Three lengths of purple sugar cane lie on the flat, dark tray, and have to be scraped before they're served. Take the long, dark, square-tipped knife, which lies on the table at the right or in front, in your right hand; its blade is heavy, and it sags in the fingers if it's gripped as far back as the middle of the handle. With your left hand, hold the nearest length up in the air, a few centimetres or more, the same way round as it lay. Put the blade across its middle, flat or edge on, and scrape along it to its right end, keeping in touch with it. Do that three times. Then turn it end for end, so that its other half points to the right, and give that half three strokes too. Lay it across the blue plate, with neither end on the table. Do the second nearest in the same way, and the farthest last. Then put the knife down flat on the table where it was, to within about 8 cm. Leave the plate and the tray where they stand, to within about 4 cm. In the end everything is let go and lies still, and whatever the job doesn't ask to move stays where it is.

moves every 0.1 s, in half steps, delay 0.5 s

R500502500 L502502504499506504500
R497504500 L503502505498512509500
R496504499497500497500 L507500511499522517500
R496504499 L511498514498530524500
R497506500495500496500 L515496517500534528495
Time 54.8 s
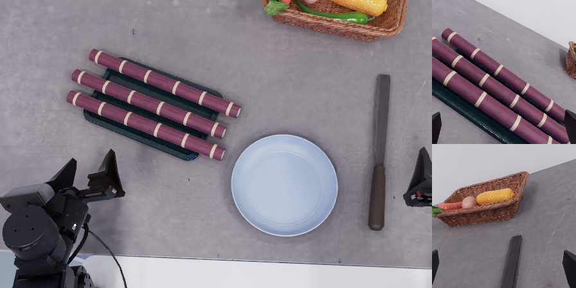C568 R579677313494517598594534500088 L436681318516528595589454498088

R496508499495500496500 L513496519500536528495
R493510499494500495495 L512498517500536528494
R493512499494500495495 L512498517500536531500
R493512499492502494495 L510500516500536531500
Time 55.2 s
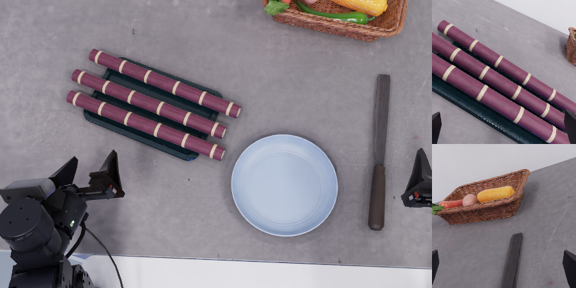C568 R578678313494518598594534500088 L436684320524534591591460491088

R493514499492502494500 L510502516499536530500
R493516499491502492495 L511506514496536527495
R493514499491502492500 L511506514496536527495
R493516499491502492500 L511508512496538527495
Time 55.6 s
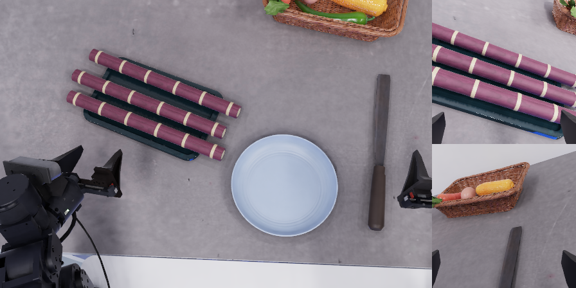C568 R577680313494521597595532499084 L439684323537542583593475472081

R493514499492502494500 L511508512496538527500
R490514500492502494495 L512510510494536526500
R490514500492502494495 L511510512494536526500
R492512501494502495494 L508512512494534526494
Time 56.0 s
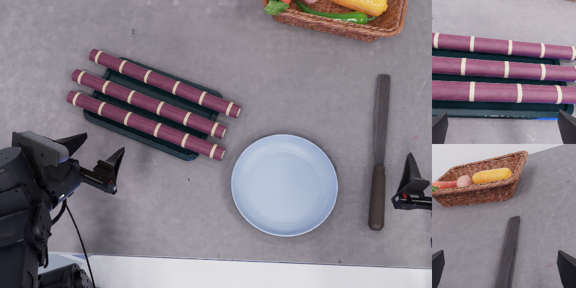C568 R575683313495528596596528497079 L440685326544552573588490453076

R493510502494502495500 L507512511494534526494
R492510501493502496500 L508512509493534528495
R492510501493502496500 L508512509491534526500
R492508501495502496495 L506512508491534526500
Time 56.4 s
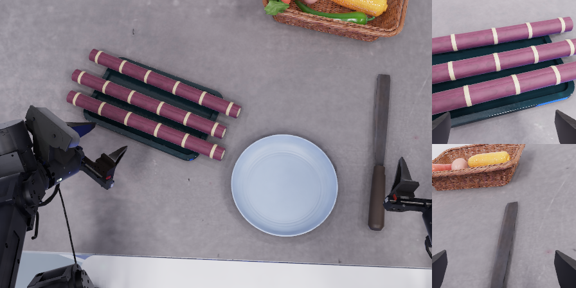C568 R573687312496534594597523496074 L443686329550563560576502435074

R490510502495502496495 L506514508491534526500
R490510502494502495494 L506514508491534526494
R492510501494502495500 L506514508491534526494
R492508501495502496500 L506512508490534525495
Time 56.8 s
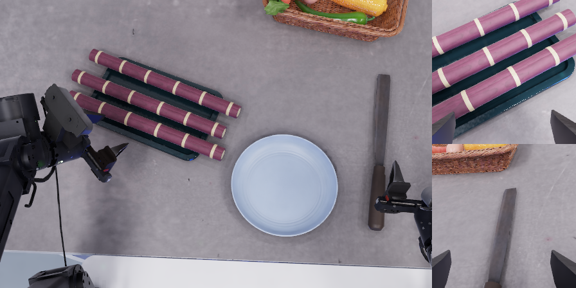C568 R571690312498540592598519494071 L444688332550574546559511420067

R490510502494502498500 L505514507490534525500
R490510502493502496494 L505514507490534525500
R487508503494502495495 L505514507488534527500
R489508501495502496495 L505514507488534527495
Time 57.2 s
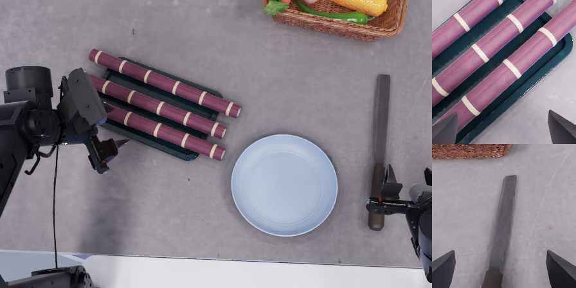C568 R569694312499545589599514494063 L446690335544583533538516409062

R490508502495502496500 L503514505488534527495
R492508504495502496500 L503514505487534525494
R492506504497502497500 L503514505487534525500
R493504502497502497500 L503514503488534524500
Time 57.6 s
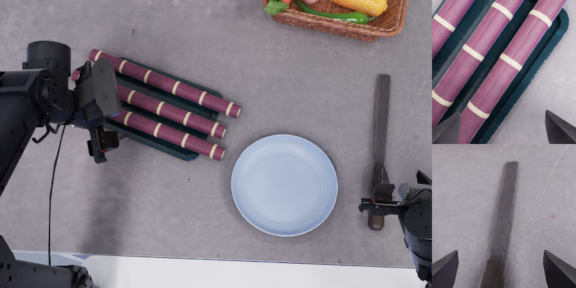C568 R567697311501550586599510493058 L447692338535591521515517402060

R495504503 L502512501488530524500
R497502503 L501510498490522518500
R496500502500502500495 L501510498490520515495
R497502500498502499495 L503512500489522517495
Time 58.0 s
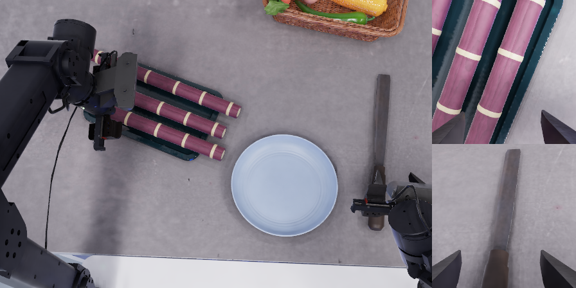C568 R565700311502554584599507493056 L448693341522597510491513401052

R499502502 L500512500490520515500
R499502502498502499500 L500510497490518512500
L501508496490516512500
L499510494491510508500
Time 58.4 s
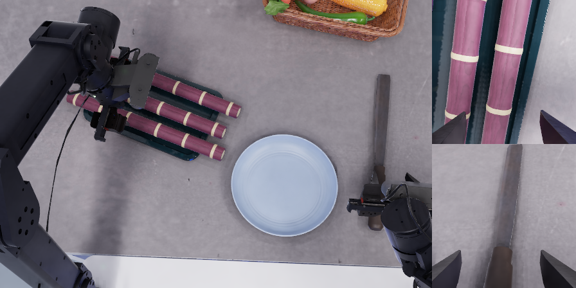C568 R564701311503555583600506493054 L448694342510599505474508404050

L498508490492504504500
L500506490494502501500
L499506492494502501500
L499506492494502501500
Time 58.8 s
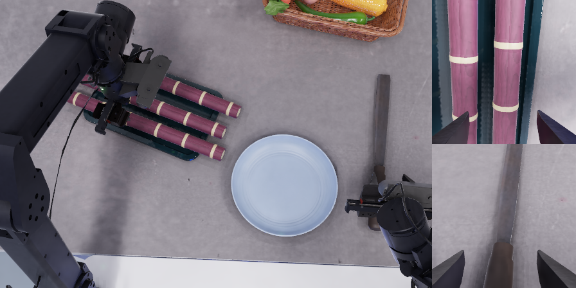C568 R564701311503557582600505492052 L448695344501600503463503407048

L499506492494502501500
L499506492
L499504494
L501502496
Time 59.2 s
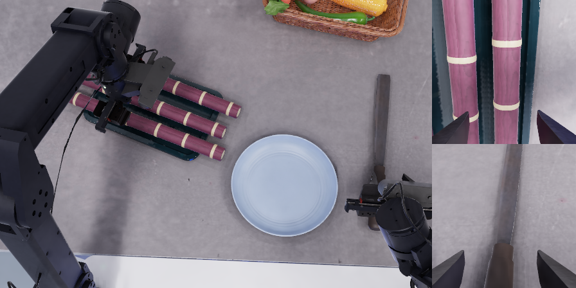C568 R564701311504556583600505492052 L449695344500600502461502408048

hold
hold
hold
hold
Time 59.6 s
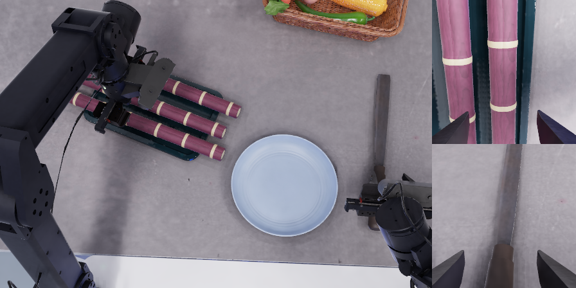C568 R564701311504556583600505492052 L448696343500600500460500408048

R499510502498502499500 L503512500
R499520504498506496500 L506522499500500503500
R500534513499508494493 L509538502503498505500
R502544517501508496493 L507548504505498507500
R500526513503506500500 L502532507506498505500
R500516513504504501500 L501528508506498505495
R502520510 L500530510505498504495
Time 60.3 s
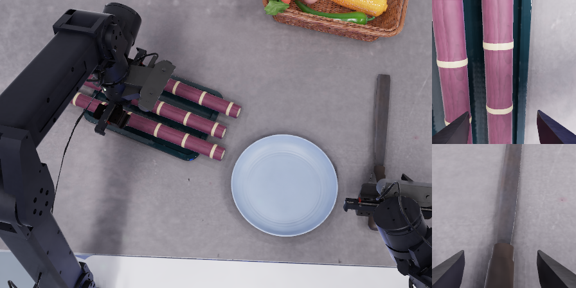C568 R563703312506557582599503490052 L448698342499600498460498408048

R504522508 L499532507
R502514507 L499522507505498504500
R500512503 L499518507
R498512499 L498516506
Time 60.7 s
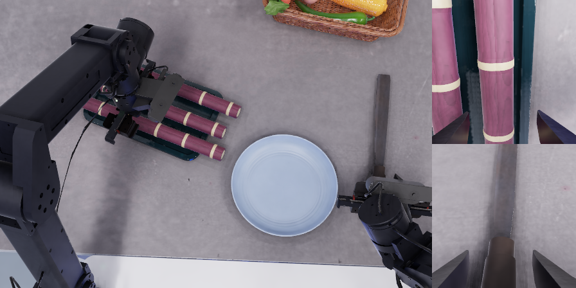C568 R563709314511557581599501486045 L450705342496600500459498409046

R500512497 L498516506
R500512497 L498514506
R500512497 L498514506
R501512498 L498510506
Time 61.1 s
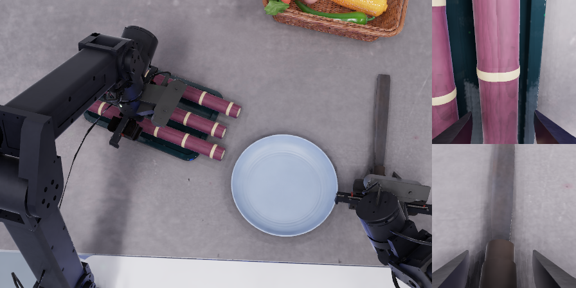C568 R564712316512556582599501485045 L450711342495600501459498409044

R503512497 L497510503
R501508496498498499460 L497506503502498501460
R501504496498498499460 L496502505502498501460
R501504496497498500470 L498502506502498501473
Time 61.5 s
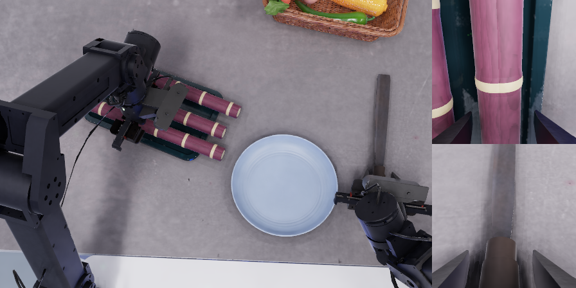C568 R563714316512556582599501485045 L450714342495600501459499409044

R501504496498500499476 L499502504502498501473
R501504496498500499475 L499500504503498500473
R501504496498500499475 L499500504
R501504496 L499502504
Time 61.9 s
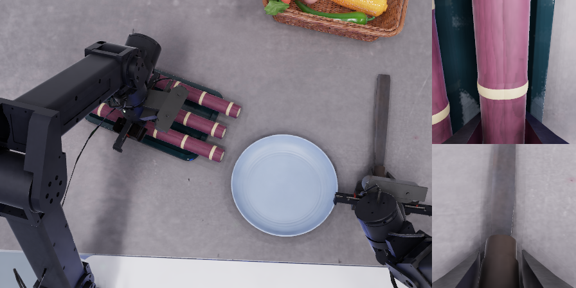C568 R563715316511556582599501485026 L450715342494600501459498409028

R503504497 L499502504
R501504498 L499500504
R501504498 L499500504
R501504498 L499500504
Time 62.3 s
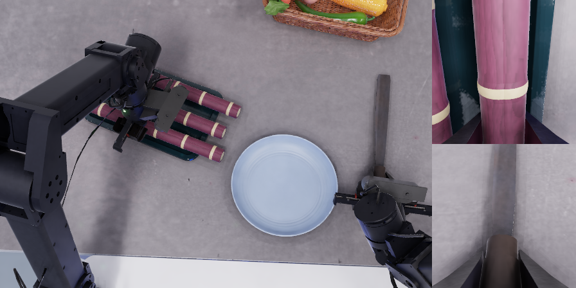C568 R563715316512556582599501485026 L450715342494600500459498409028

R500504497 L499500504
R500504497
R501504498
R501504498
R501502498
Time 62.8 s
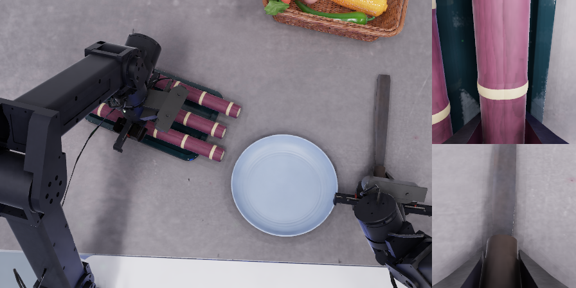C568 R563715316512556582599501485026 L450715342494600501460499408028

hold
R501492498
R501484498503500500490
R500464500507502498490 L507488501
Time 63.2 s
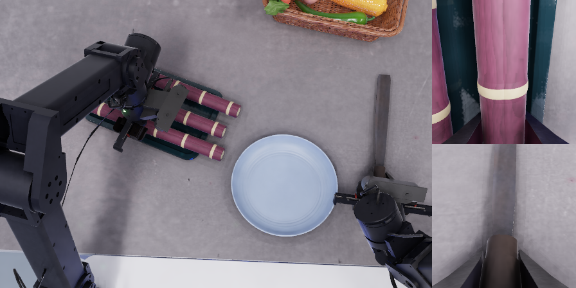C568 R563715316512556582599501485026 L450715342495600501460499408028

R495442506513504497490 L514478501
R494416511517508498490 L528456497
R494398513521512499490 L539442490
R492394509521516499490 L547444487494496501490
R489396507520518498490 L548452485493490499490
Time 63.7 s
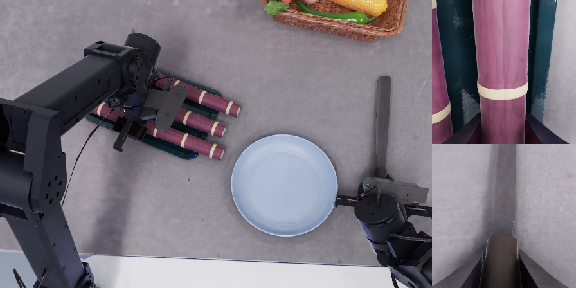C568 R564714314511558580599499487026 L450715343494600502460500408028

R495418509518516500490 L534468484493492499490
R488422505520518501490 L540476483493490499490
R473416501520520501490 L553476486494486498490
R459408500520522504490 L567472488495484496490
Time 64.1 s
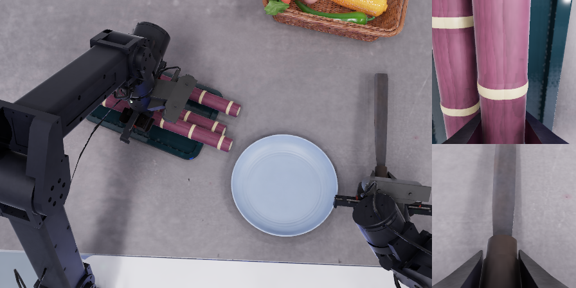C568 R561702313512556582599498487026 L456707345494600504461502408028

R461412497520526504490 L567472485493482496490
R461420494518526500490 L564472485493480496490
R459422493521524496490 L562472484493482496490
R455426492522522492490 L564470485493482496490
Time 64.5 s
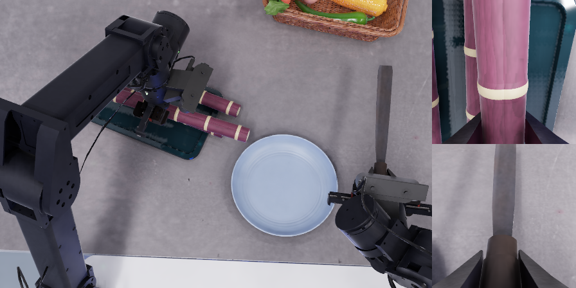C568 R556692311516555582599496484026 L465702346494600504467502406028

R451428494520518488490 L565472484493482496490
R454432496519514487490 L562472484493482496490
R462440500519510487490 L555474483493484496490
R473452504516504490490 L538480482493488499490
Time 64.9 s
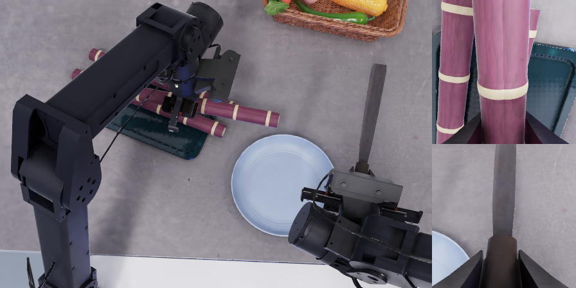C568 R545684307526557578596493473026 L478698347496600503478502403028

R482462506514500493490 L530482483493490499490
R485466509512498495490 L527484483493490499490
R485468509512496495490 L525484485493492499490
R487470510514496496490 L521486484494494501490
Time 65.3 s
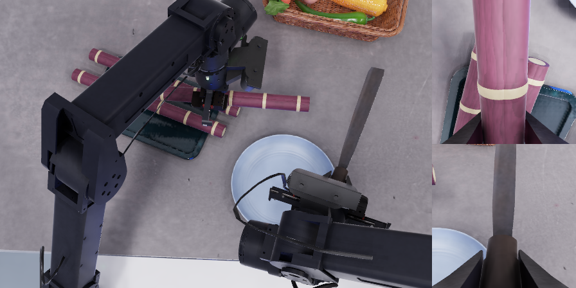C568 R536677303539554575591486462026 L490693347498600503488502401028

R490470510514494496490 L518488484494496501490
R491472511513494497490 L510490485494498501490
R493472512513494497490 L507490485496498499490
R494474513513494497490 L511488486496498499490
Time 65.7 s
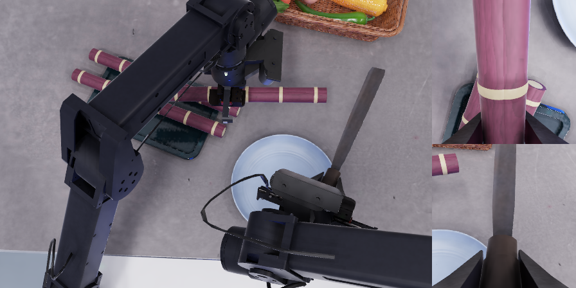C568 R533675302543553573590484459026 L496691348499600502494502400028

R494476513513494497490 L516488487494496498490
R493474515513492497490 L515490484493496499490
R493474515513492497490 L510492482494498501490
R494476513513492497490 L501492483
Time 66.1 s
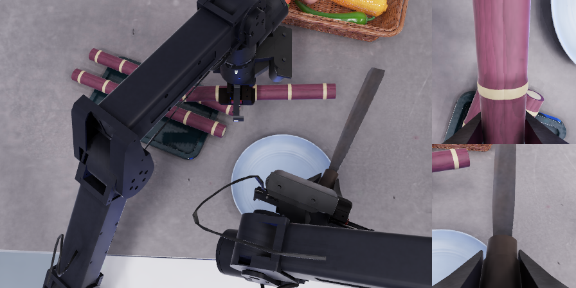C568 R533675302544552573589483458026 L499691347498600502496502400028

R496482512510494498490 L499492486
R496488507507496498490 L499492486
R497494503 L499492486
R499496502 L499492486
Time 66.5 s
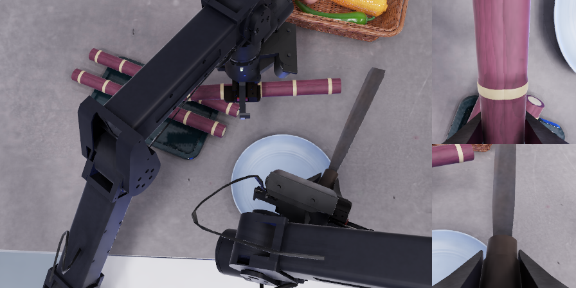C568 R533674302544551574589484458026 L501690348499600501499501400028

L500492490
L501494493
L503496497
hold
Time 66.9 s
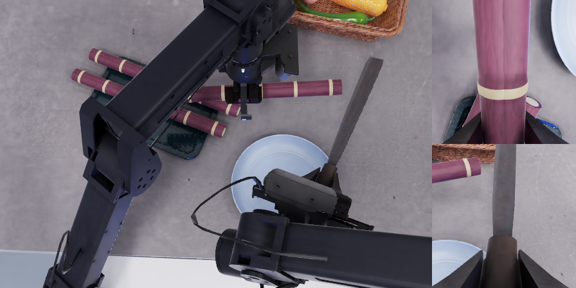C568 R532672303543548577590484460026 L501690347499600501499501400028

hold
hold
hold
hold
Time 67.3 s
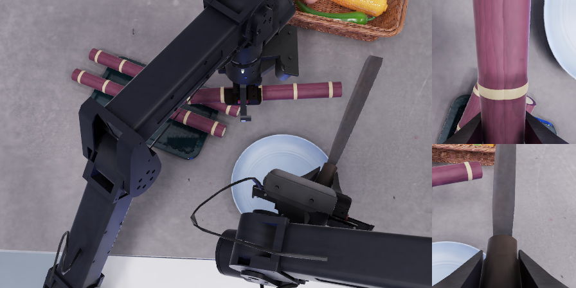C568 R532672304542547577590484460026 L501689346498600499499499400028

R492504501499494502490
R482506500499490502490
R465512502500480500490
R455516502500472500490
R446516503502468501490
R446514503500468503490
R458510504502476501490
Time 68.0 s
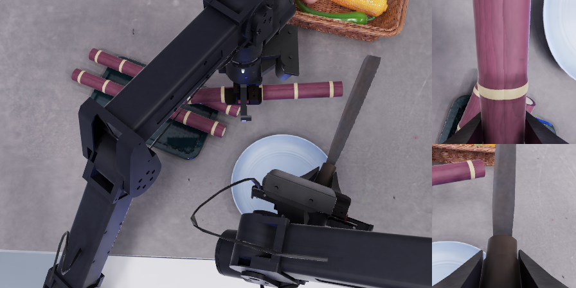C568 R531672303540548578591485462026 L501689346499600500499500400028

R463506504502480501490
R468504505503482503490
R469502503503484505490
R473502504503486505490
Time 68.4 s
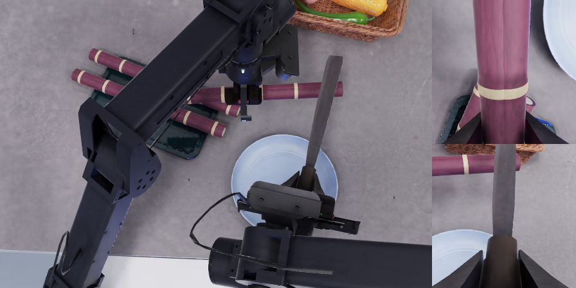C568 R523675303525548584597484480026 L501689346499600500499500400028

R476500504503488505490
R475498505503490505490
R473498504503490505490
R475500503503490505490
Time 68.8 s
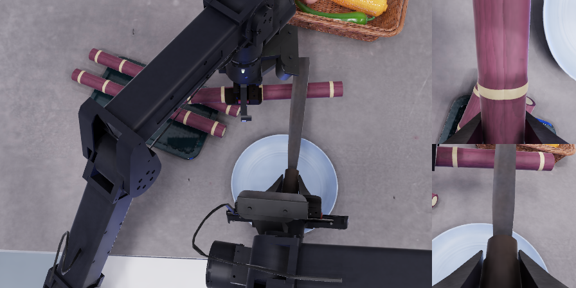C568 R518677303516549586598483491026 L501689346499600500499500400028

R482498503503494505490
R486496504502498507490
R489494504504500508490
R490494502504500508490
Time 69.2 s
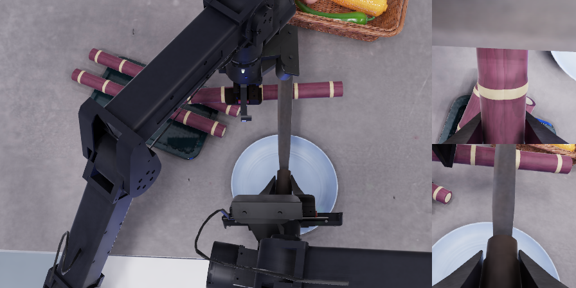C568 R515678303511549587598482498026 L501689346499600500499500400028

R490494502504500508490
R492494504502500507490
R495496503502500507490
R496496502
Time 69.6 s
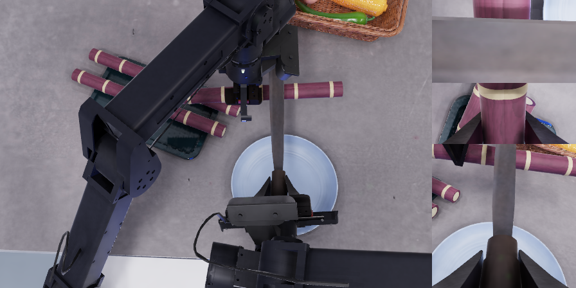C568 R514679303509549587598481501026 L501689346499600500499500400028

hold
hold
hold
R484506500500500487490
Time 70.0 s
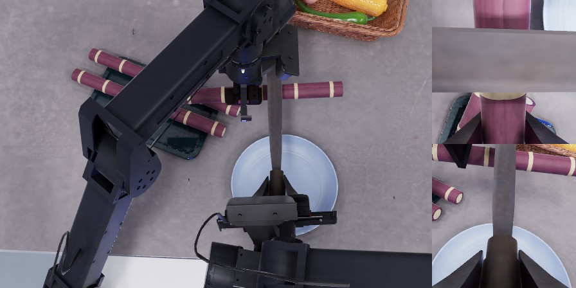C568 R513678304507548587599484501026 L501689346499600500499500400028

R470512502501500477490
R472538500500500482490
R478558498499500492490
R494542498
R507522495
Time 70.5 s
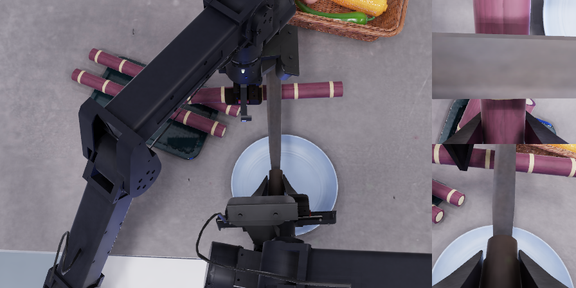C568 R512678304508548588598482500026 L501689346499600500499500400028

R530514491492508501490
R549512494492516501490
R563512492491526498490
R569512492491532498490
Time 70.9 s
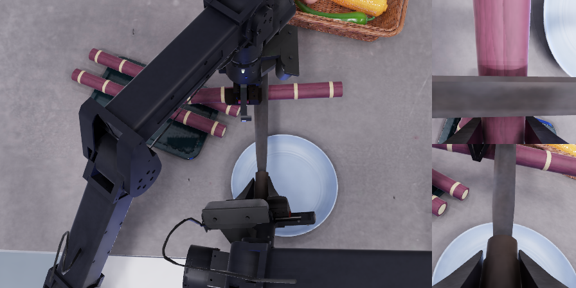C568 R507684305512544589597474499026 L501689346498600500499500400028

R569512492491538498490
R570512490490540500490
R571512489490540500490
R571510486491540498490
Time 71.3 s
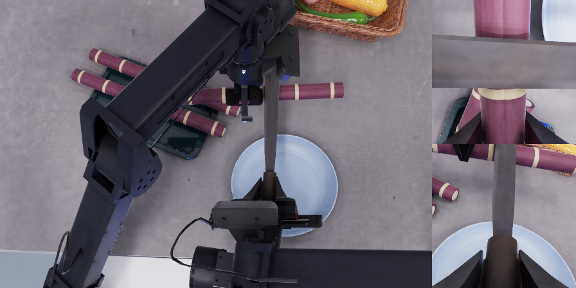C568 R514684305518544588597476492026 L502689346499600499499499400028

R550482486490528497490
R530456486491516495490
R489462488492490494490
R461484491494472492490
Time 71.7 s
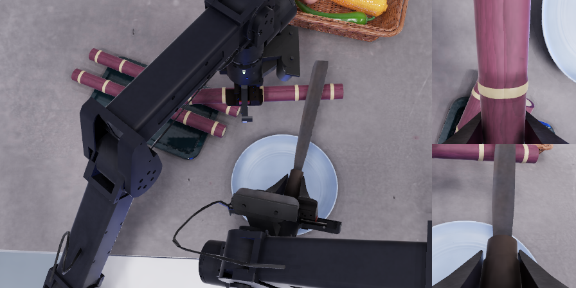C568 R524684305536544582593478471026 L501689346499600499499499400028

R438500493495460491490
R433502497496458492490
R432508498498456490490
R429512499498456493490
